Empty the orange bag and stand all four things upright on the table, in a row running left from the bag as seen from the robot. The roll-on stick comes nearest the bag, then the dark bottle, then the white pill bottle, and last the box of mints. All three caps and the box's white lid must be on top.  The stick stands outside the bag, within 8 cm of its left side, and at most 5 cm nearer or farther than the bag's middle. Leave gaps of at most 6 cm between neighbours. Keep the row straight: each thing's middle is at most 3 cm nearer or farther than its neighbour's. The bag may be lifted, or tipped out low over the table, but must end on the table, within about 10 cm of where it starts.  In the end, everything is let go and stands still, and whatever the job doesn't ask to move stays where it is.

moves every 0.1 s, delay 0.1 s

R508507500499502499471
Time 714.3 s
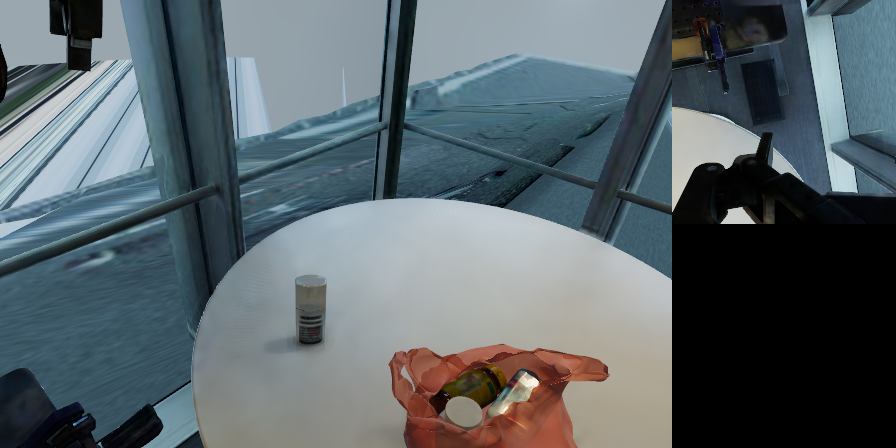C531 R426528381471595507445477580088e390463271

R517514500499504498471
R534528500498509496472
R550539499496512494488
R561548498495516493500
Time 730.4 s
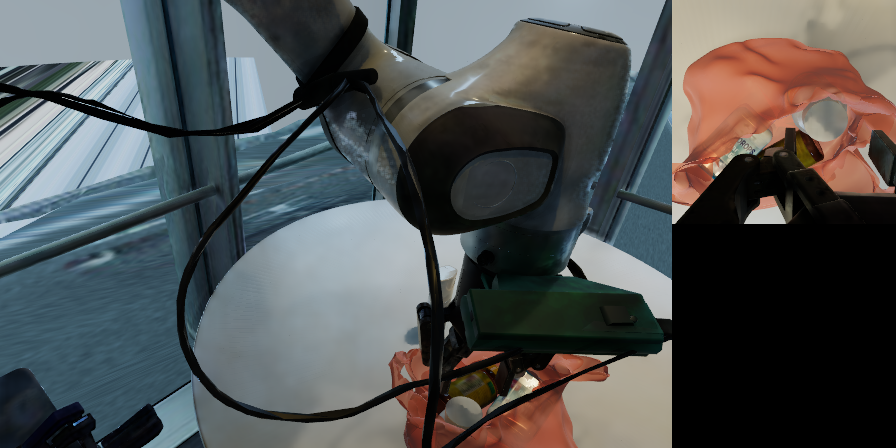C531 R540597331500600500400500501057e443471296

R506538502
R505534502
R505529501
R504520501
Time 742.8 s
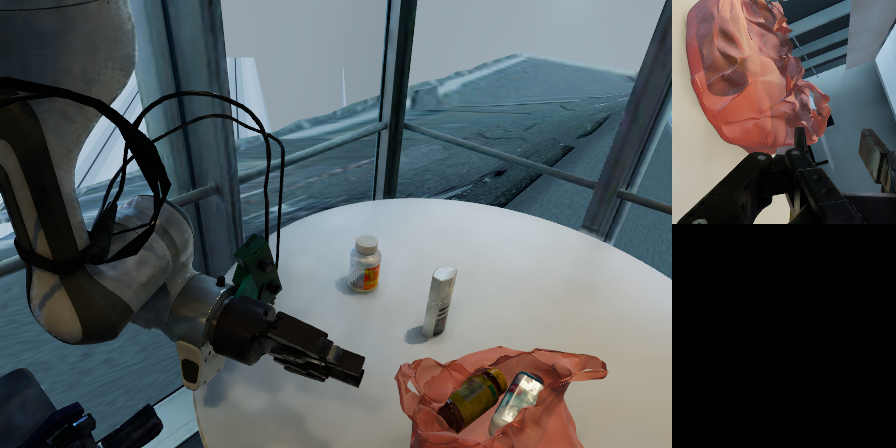C531 R512599339594507466492410458044e431479331

R501502501
R501502501
R501502501
R501502501
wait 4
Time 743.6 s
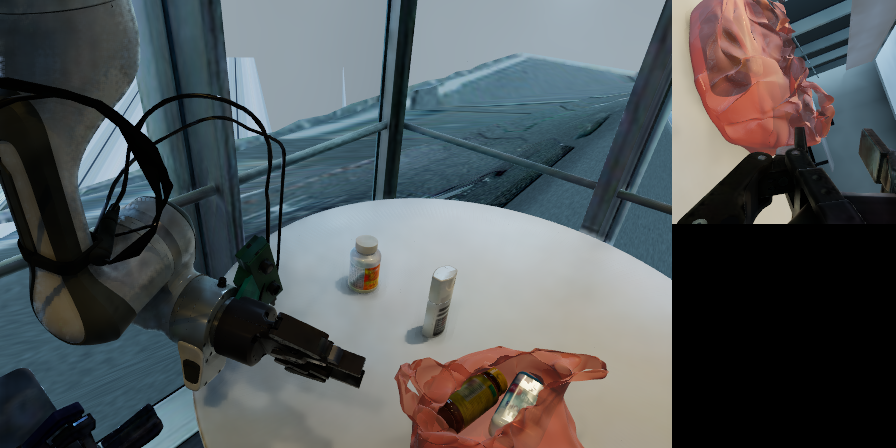C531 R512600339594507466492410458044e431480332

R500498499
R500498499
R508500495
R516502492
R525504489
R530506487
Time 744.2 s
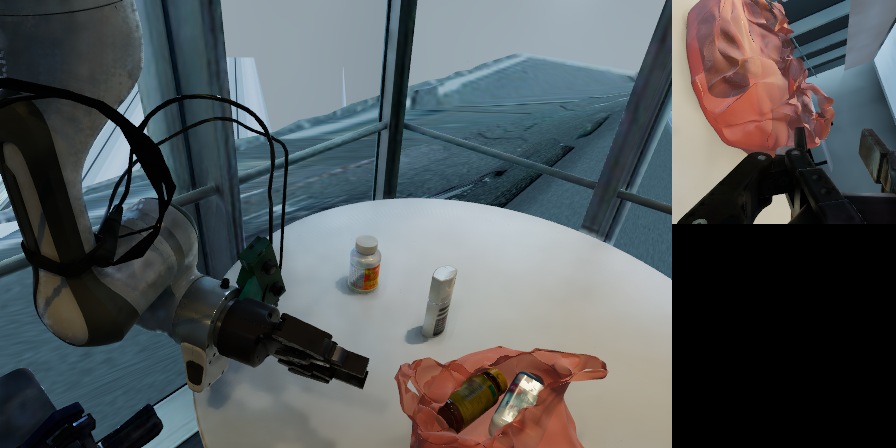C531 R514600338594507466491410458044e432480332

R531508488
R530508489
R526508492
R522507493
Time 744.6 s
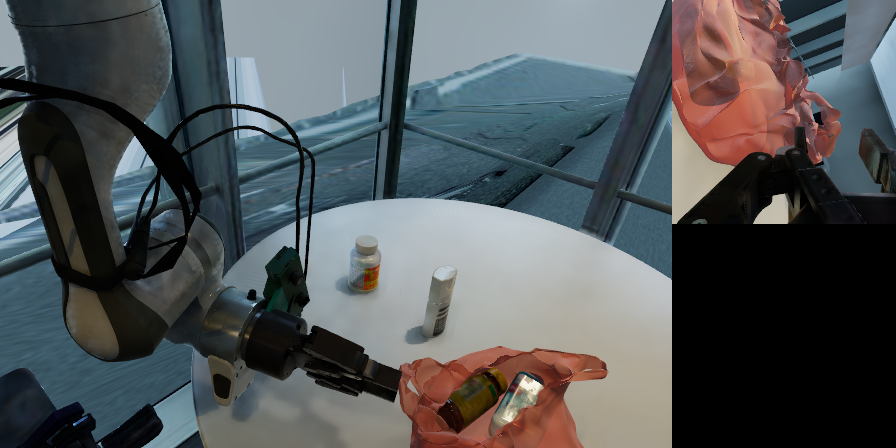C531 R523600334594506465490409459044e436482331

R514506496
R508505499
R503504501
R502504501
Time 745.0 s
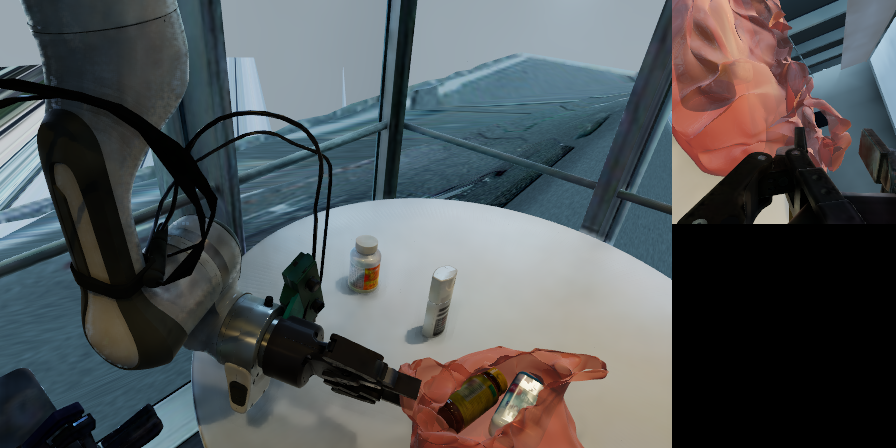C531 R527601333593505465490409459044e438483331

R501503501
R501503501
R501502500501499501460
R501501500501499500460
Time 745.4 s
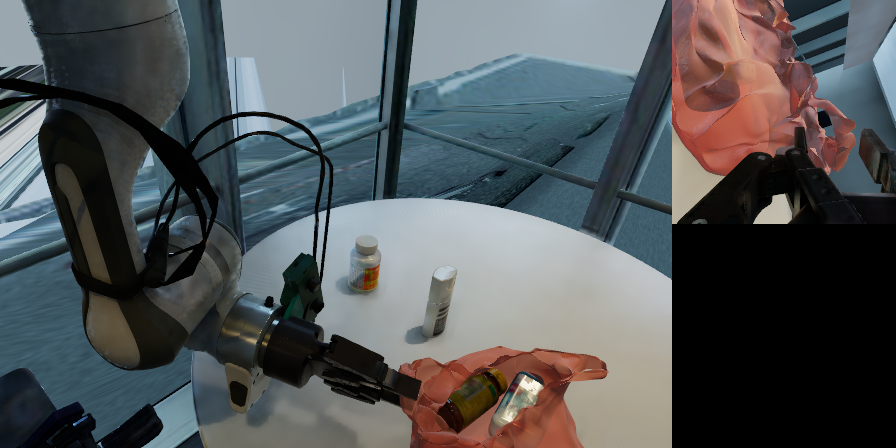C531 R527602333594507465491409458043e438483331

R500500500501500500460
R499500501501500500473
R498500502500500500485
R498500502500500500485
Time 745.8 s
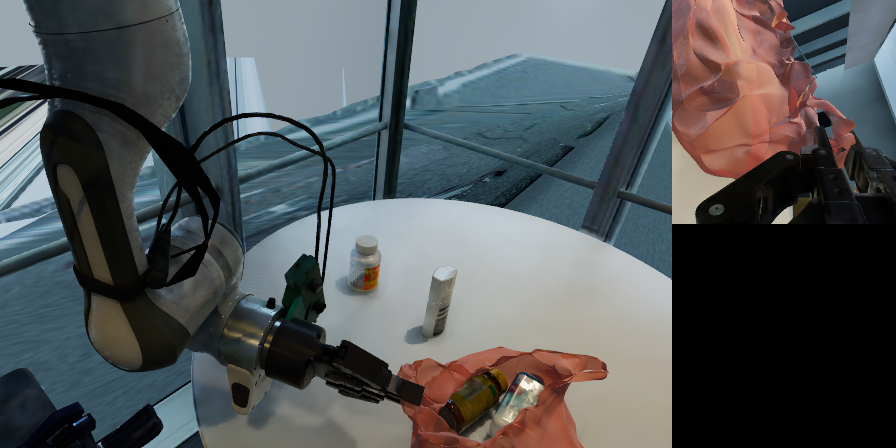C531 R528602333594507465491410458015e438483330

R498500502500500500485
R498500502
R498491501501500500490
R498481500502500499490
R496476498509501494490
R494472495515502489490
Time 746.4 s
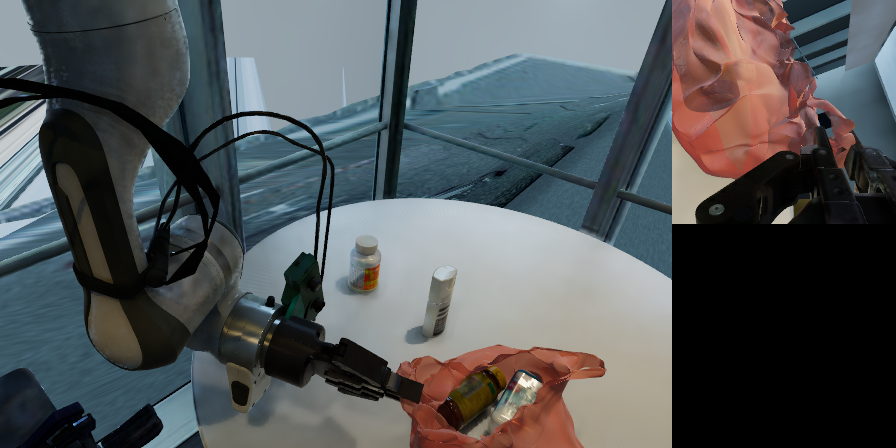C531 R528601334594507466491410457015e438482331

R490476491521503484490
R487481487524504480490
R484486486526504478490
R484491486527505478490
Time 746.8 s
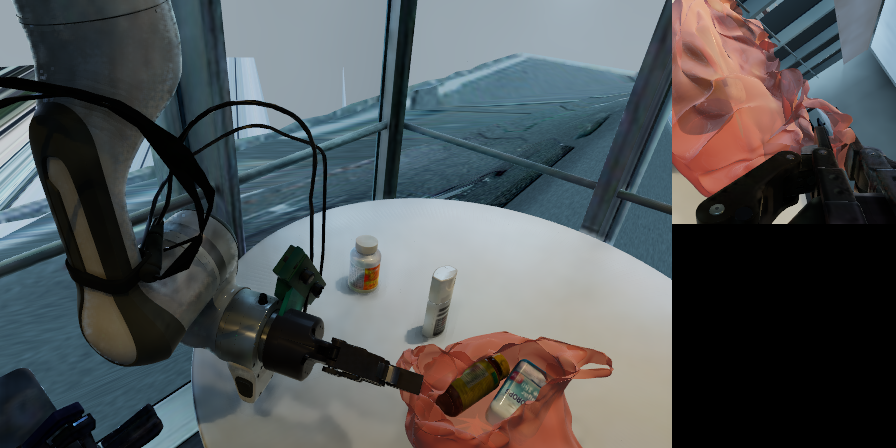C531 R527596333594500465477427436014e437482331

R484495488527505477490
R484498489527505477490
R486499490526505478490
R488500491525506479490
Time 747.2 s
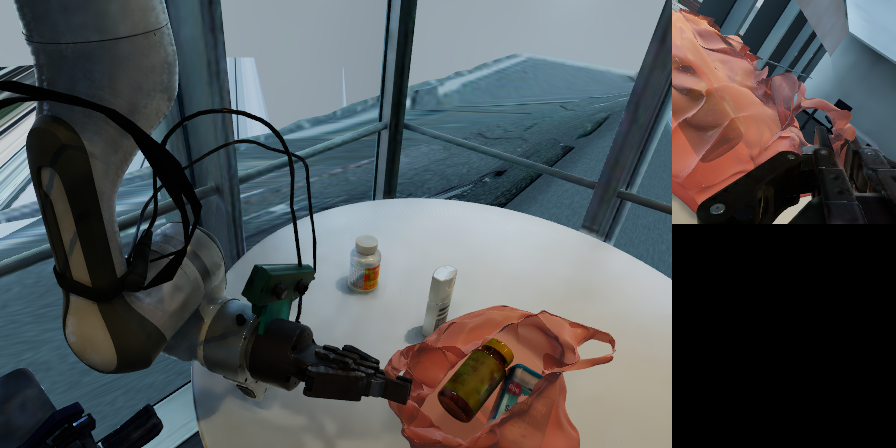C531 R523596330592493462464452420014e437485334

R489499493523506480490
R490498494521506481490
R491497495518505483490
R491496495515504485490
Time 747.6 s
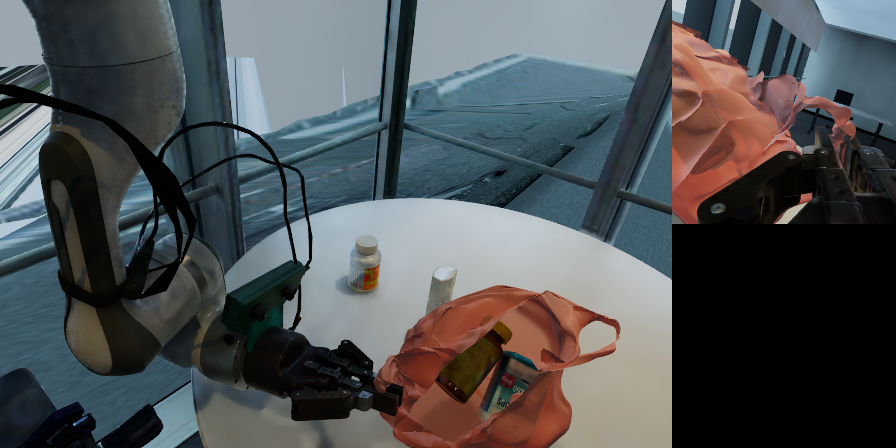C531 R521597328589488456455480413013e438489338

R492495495512504488488
R492495494509505490489
R493493494505504492489
R494491495502504493490
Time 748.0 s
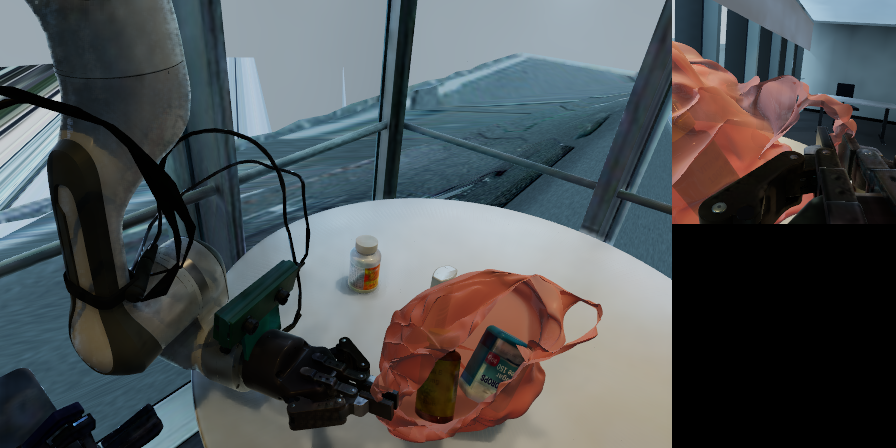C531 R520598328587486453453497412011e439492340

R494490495500504495490
R494490495499504495490
R494490495499504496490
R494490495499504496490
